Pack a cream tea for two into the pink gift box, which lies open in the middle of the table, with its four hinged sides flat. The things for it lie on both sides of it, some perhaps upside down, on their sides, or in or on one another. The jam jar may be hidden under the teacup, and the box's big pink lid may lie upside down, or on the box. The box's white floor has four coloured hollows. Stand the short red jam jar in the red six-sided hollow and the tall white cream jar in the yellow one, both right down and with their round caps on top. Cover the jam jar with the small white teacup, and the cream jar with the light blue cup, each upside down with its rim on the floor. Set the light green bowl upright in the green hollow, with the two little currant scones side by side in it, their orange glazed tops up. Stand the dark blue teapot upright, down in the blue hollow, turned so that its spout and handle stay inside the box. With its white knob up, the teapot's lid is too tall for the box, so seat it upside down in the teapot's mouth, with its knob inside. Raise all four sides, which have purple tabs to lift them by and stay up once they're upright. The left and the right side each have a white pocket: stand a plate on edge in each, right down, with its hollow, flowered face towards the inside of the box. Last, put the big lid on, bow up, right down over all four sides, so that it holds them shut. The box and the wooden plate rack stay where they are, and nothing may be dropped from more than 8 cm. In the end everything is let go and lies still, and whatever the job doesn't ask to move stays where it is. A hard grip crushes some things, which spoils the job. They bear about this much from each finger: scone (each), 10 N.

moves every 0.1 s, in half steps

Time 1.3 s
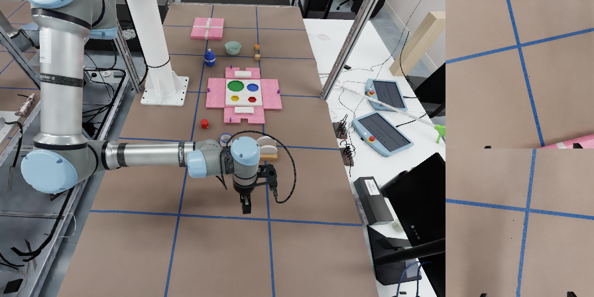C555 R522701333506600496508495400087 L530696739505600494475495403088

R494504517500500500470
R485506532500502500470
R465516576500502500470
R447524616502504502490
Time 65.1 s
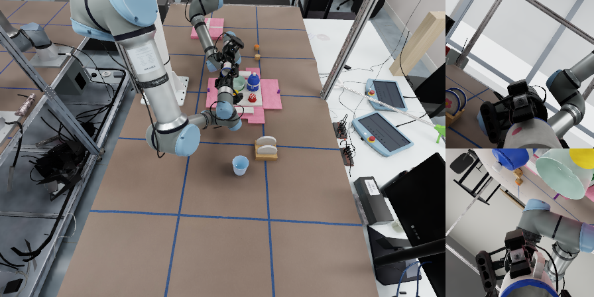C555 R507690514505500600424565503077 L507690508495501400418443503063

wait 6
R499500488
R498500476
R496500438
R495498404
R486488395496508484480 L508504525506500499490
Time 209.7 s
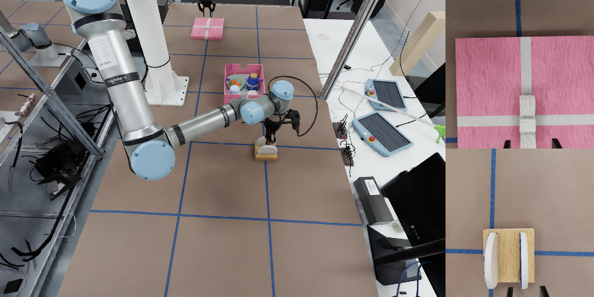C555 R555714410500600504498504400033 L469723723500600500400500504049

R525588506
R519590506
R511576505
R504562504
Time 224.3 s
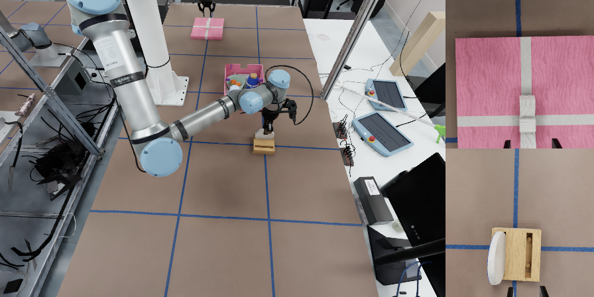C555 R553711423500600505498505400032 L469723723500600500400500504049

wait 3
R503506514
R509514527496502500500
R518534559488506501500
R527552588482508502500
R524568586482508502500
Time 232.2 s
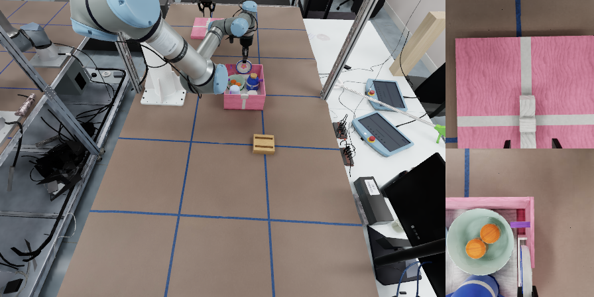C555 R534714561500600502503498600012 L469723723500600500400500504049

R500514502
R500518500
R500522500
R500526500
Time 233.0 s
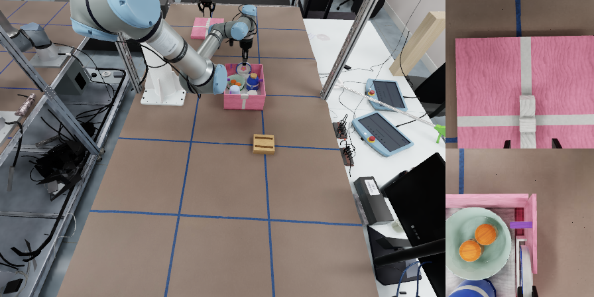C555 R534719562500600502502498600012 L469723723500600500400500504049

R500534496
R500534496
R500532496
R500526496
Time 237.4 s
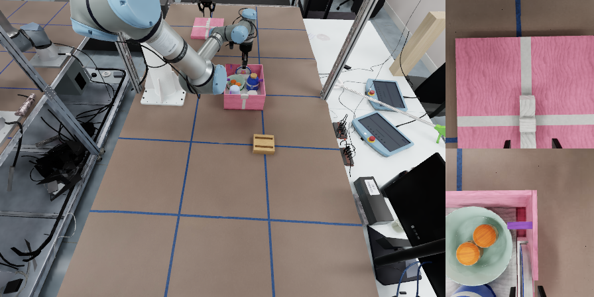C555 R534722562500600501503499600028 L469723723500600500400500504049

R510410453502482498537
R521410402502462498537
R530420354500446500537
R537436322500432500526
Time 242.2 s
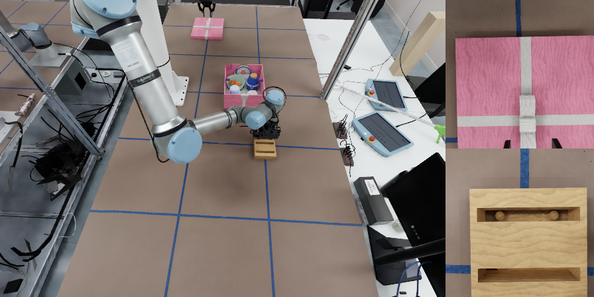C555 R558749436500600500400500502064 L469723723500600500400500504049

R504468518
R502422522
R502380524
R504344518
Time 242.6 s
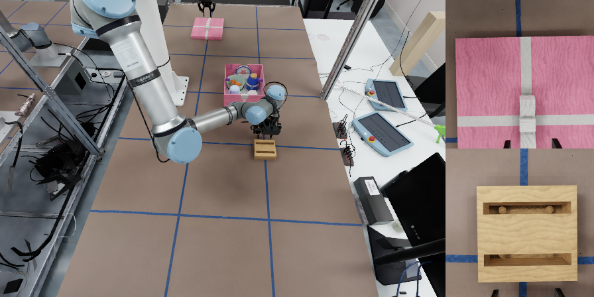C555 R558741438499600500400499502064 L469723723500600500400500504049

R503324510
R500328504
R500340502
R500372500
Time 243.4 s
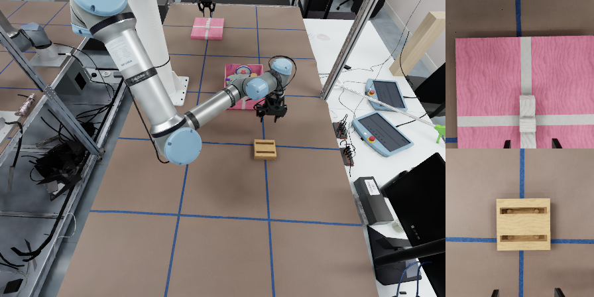C555 R558713440499600500400499502064 L469723723500600500400500504049

R502486498
R502492498
R502494498
R502496498
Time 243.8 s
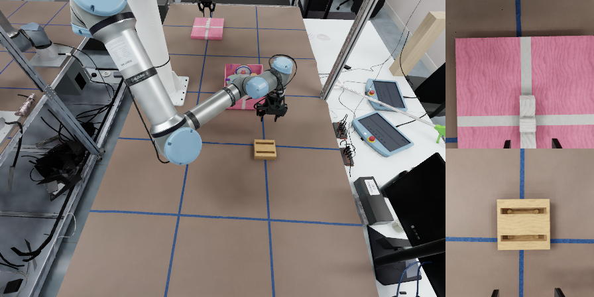C555 R558712440499600500400499502064 L469723723500600500400500504049

hold
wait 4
L500518500500502500500
L502536498
L502562498
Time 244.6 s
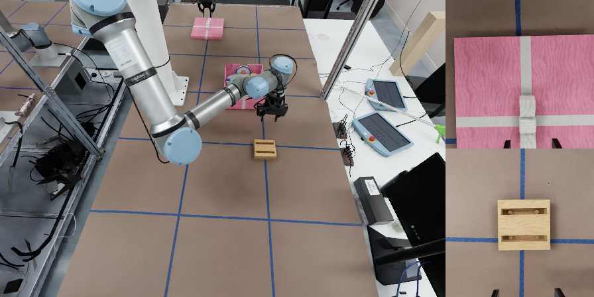C555 R558711439499600500400499502064 L469725723500600500400500505049

L502582498502502500500
L502588498
L500590498
L500574498
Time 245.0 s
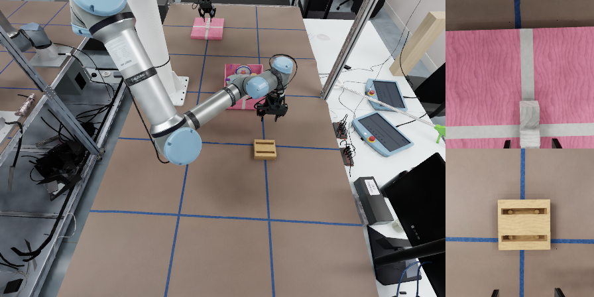C555 R558711439500600500400500502064 L469735723500600500400500505049

L500560498
L500540498
L500524498
L500514498
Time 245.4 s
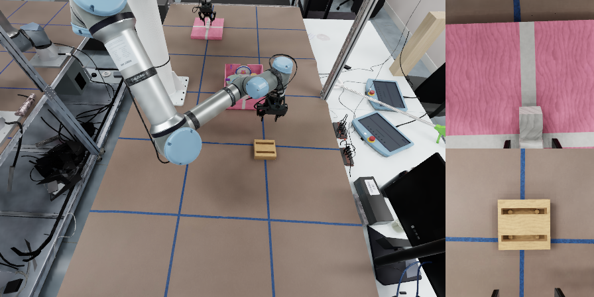C555 R558711440500600500400500502064 L469741723500600500400500505049

L500506498
L500502498500502500460
L502500500500502500460
L502498500500500500460
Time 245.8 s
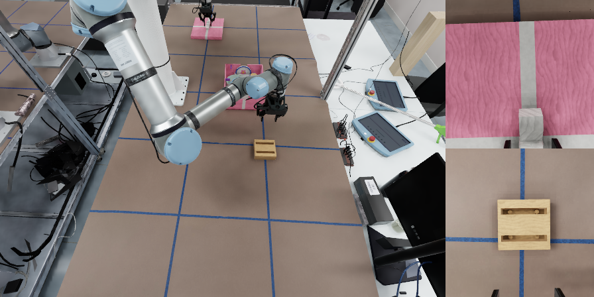C555 R558711440499600500400499502064 L469741723500600500400500506041

hold
L500498502500500500466
L500498502500500500474
L500498500500500500474
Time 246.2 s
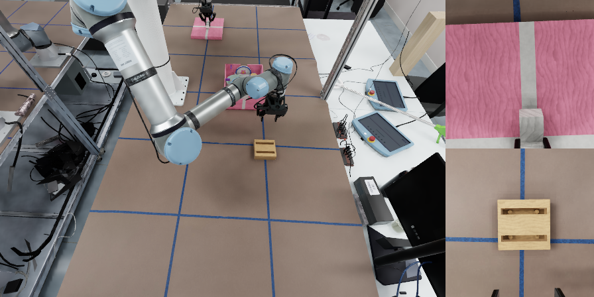C555 R558711440499600500400499502064 L470741723500600500400500506027

L500498500500500500474
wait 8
L500488500
L500474498
L508448475
L516426452
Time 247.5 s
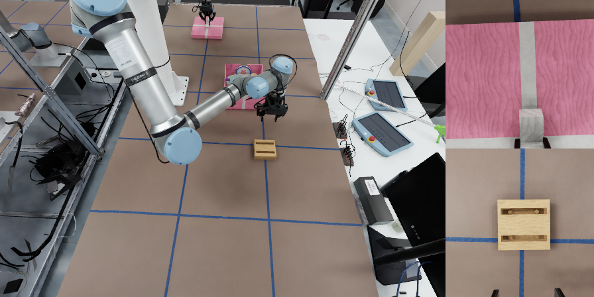C555 R558711439499600500400499502064 L470738722500600500400500506027

L533418400
L547418357
L557422322500498498490
L565426299
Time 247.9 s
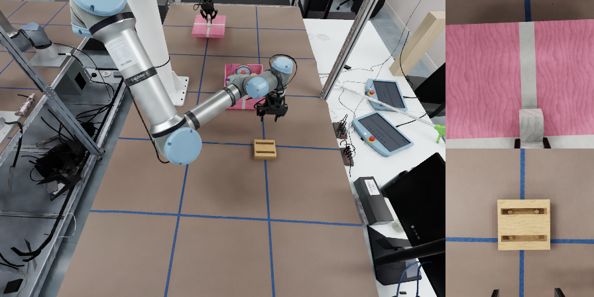C555 R558711439499600500400499502064 L474729707500600501400500506027

L570428284
L571430280
L571434278
L569436276502500498490
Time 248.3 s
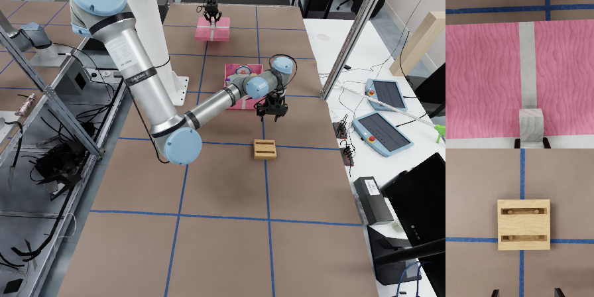C555 R558711439499600500400499502064 L483721681500600501400500505027

L569438276
L569440276
L571442274
L571444274
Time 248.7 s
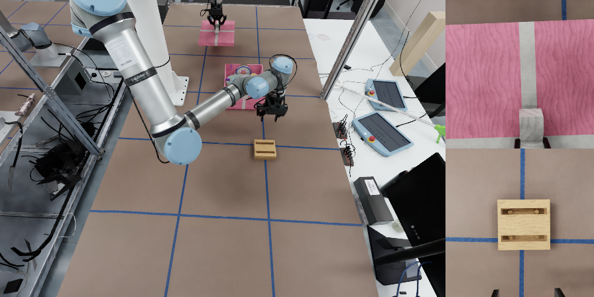C555 R558711439499600500400499502064 L492714655501600502400501505027

L571448274500498498490
L571450274
L571452272
L571454272
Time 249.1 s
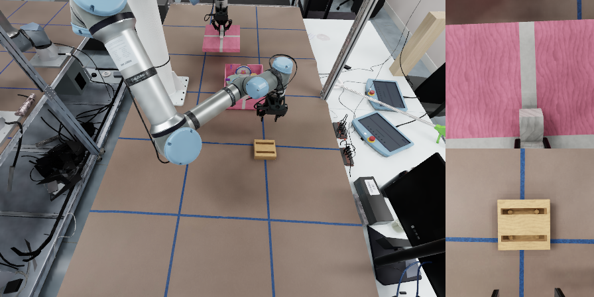C555 R558711439499600500400499502064 L500709628502600501400502504027

L571460272502500498490
L573462272
L573466272
L572468270
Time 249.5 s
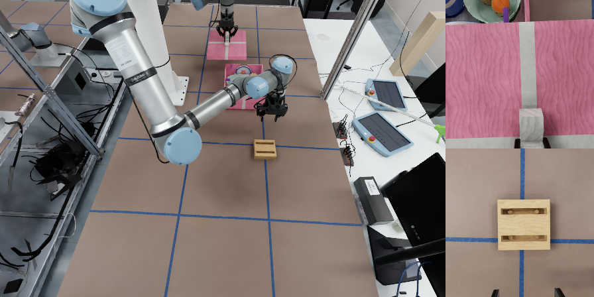C555 R558711439499600500400499502064 L509704600502600502400502504027

L572470270502498498490
L572474270
L572476268
L572478268
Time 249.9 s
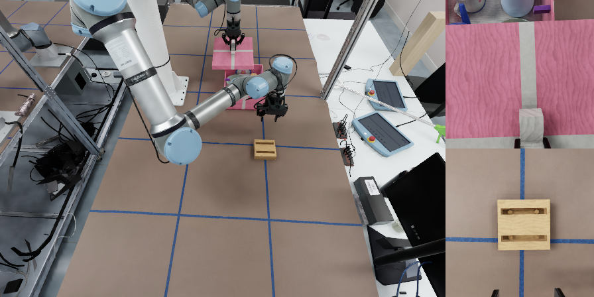C555 R558711439499600500400499502064 L518702573503600503400503503027

L572480268
L572482266
L569490280502498498490
L564498293
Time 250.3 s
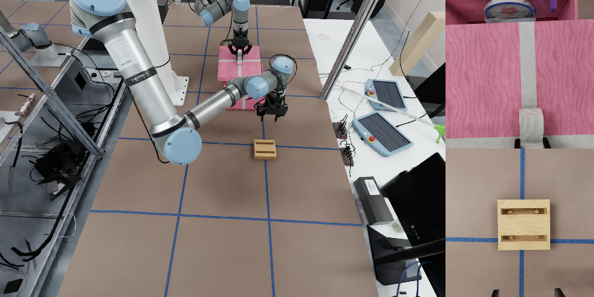C555 R558711439499600500400499502064 L527700546503600503400503503027

L549516341
L533534384
L519538428
L510538459
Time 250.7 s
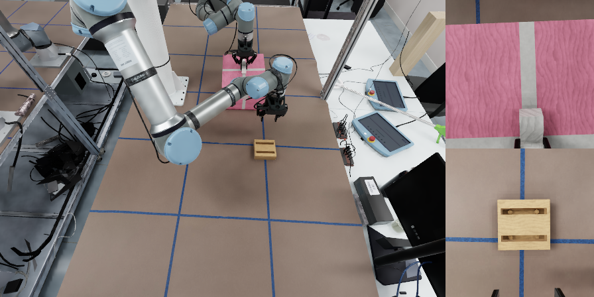C555 R558711439499600500400499502064 L532703531504600504400504502027

L506528477
L503518488
L501508492
L499504494
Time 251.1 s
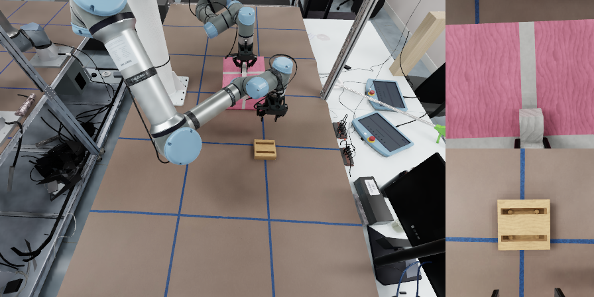C555 R558711439499600500400499502064 L532706529504600504400504502027

L500500496
L500498496
hold
hold
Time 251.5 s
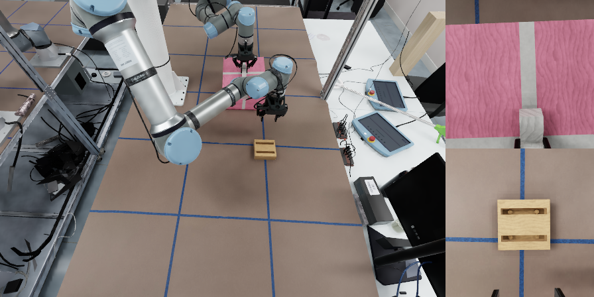C555 R558711439499600500400499502064 L532706529504600504400504502027

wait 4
L500502502
L500504502
L500508502
L500512502
L500518502
L500522502
L502522502
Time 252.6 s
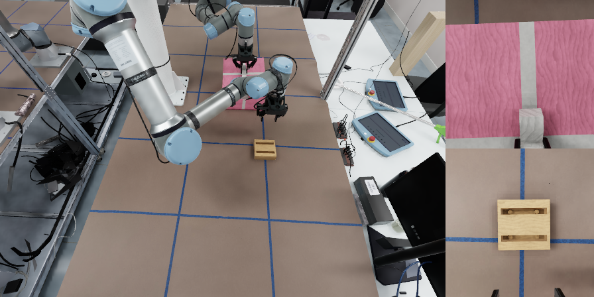C555 R558711439499600500400499502064 L532707528504600503400504503027

L502522502500502500490
L505518506
L507514509
L509512513
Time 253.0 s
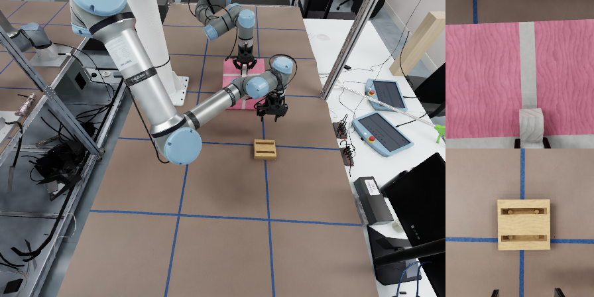C555 R558711439499600500400499502064 L532709529504600503400504503027

L511510513
L511512513498500502490
L511514511
L509516507
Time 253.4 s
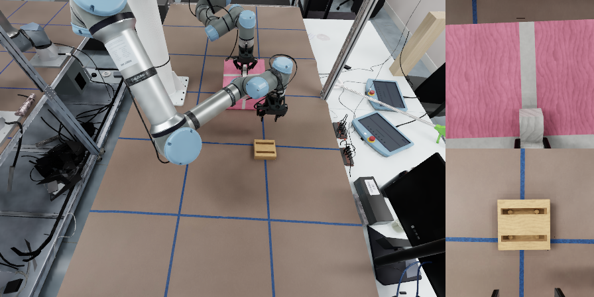C555 R558711439499600500400499502064 L533711530504600503400503504027

L507518505
L506520503498498502490
L504520504496498504490
L502522502496498504490
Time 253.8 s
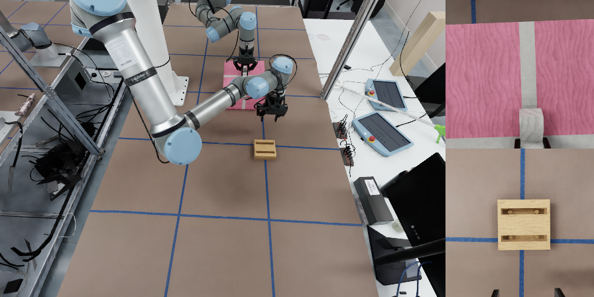C555 R558711439499600500400499502064 L533713530503600502400502503027

L502522502496500504490
L502520502
L502518502498500504490
L502514504
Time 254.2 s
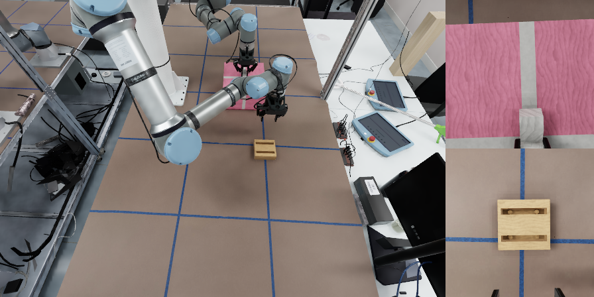C555 R558711439499600500400499502064 L533715529501600501400501503027

L502510504
L502508504
L502506504
L504504504
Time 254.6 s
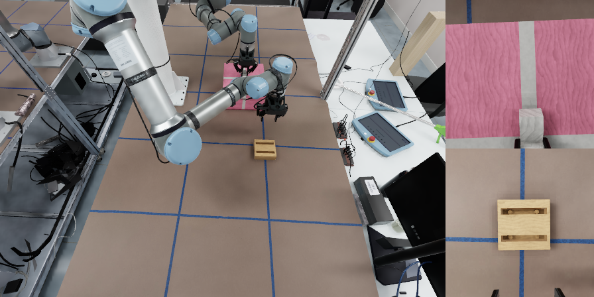C555 R558711439499600500400499502064 L533716529500600501400500503027

L504502504
L504500504
L502500502
hold
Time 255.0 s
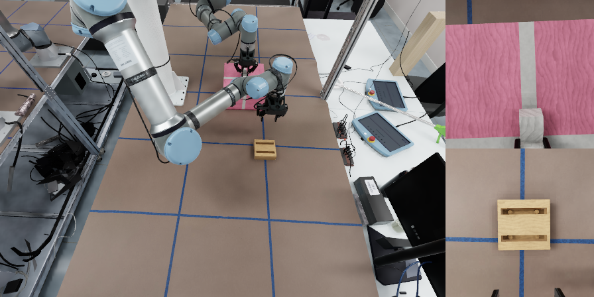C555 R558711439499600500400499502064 L534716530500600501400500503027

hold
hold
L500500500498500500520
L500500500498500500520
L500500500498500500520
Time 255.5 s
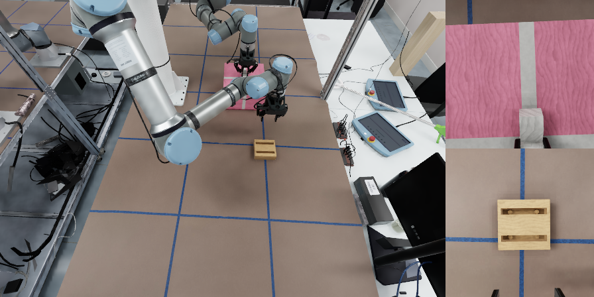C555 R558711439499600500400499502064 L534716530500600500400500503030

L500500500500500500520
L500498498500500500513
L498498498
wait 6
L500488498
L500478498
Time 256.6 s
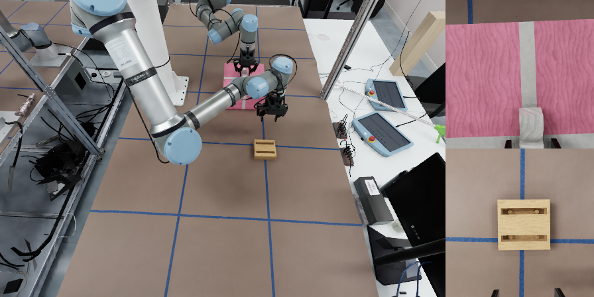C555 R558711439499600500400499502064 L534716530500600500400500503047

L501438508
L502402516
L504368546
L505348570
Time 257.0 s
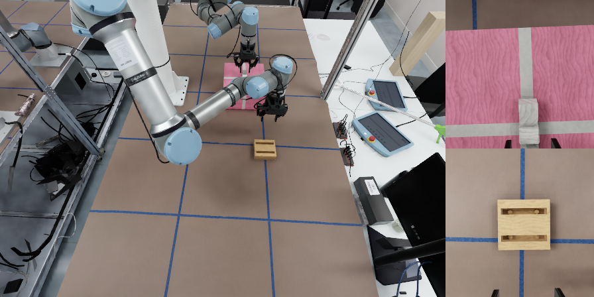C555 R558711439499600500400499502064 L533706532500600500400500503047

L506350582
L506362588
L505392574
L504418560
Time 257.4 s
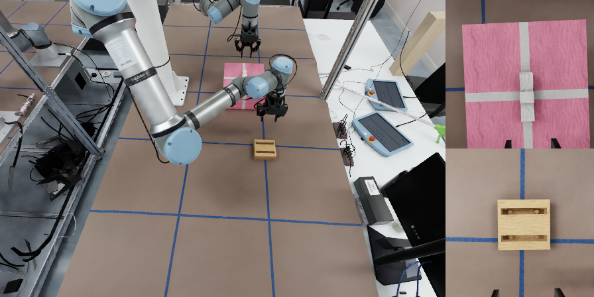C555 R558711439499600500400499502064 L534689541500600500400500503047

L502448540
L502470526
L502484516
L503494510
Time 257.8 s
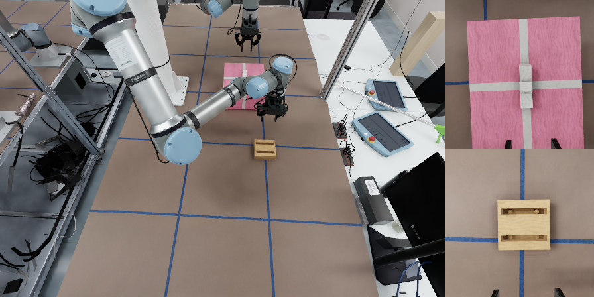C555 R558711439499600500400499502064 L534684544500600500400500503047

L503498506
L502502504
hold
L500504498
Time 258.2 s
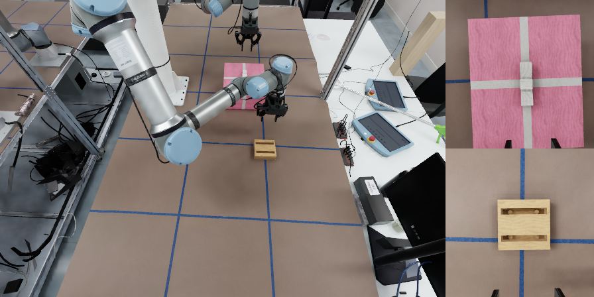C555 R558711439499600500400499502064 L534683545500600500400500503047

L500504498
L500502496
hold
hold
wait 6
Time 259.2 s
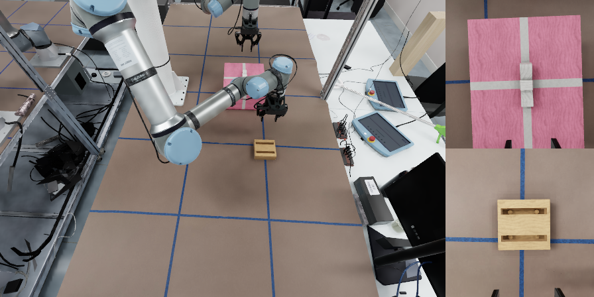C555 R558711439499600500400499502064 L534684545500600500400500503047

hold
hold
hold
hold
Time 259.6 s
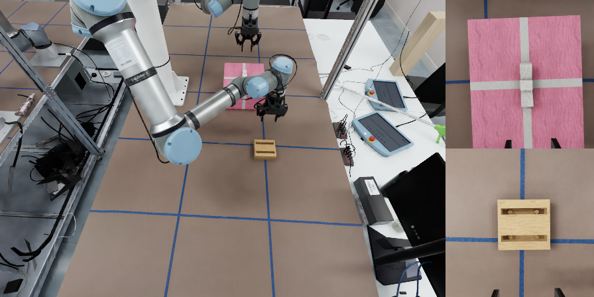C555 R558711439499600500400499502064 L534684545500600500400500503047

hold
hold
hold
hold
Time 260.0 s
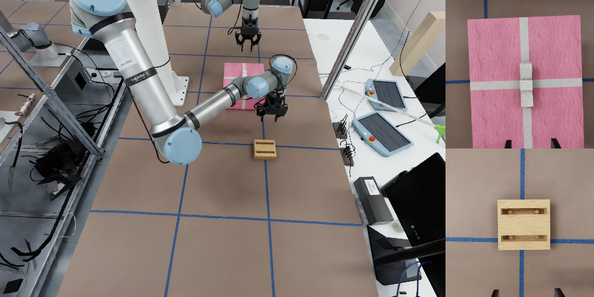C555 R558711439499600500400499502064 L534684545500600500400500503047

hold
hold
hold
hold
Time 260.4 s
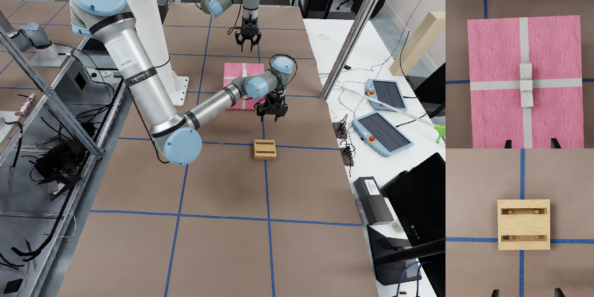C555 R558711439499600500400499502064 L534684545500600500400500503047

done
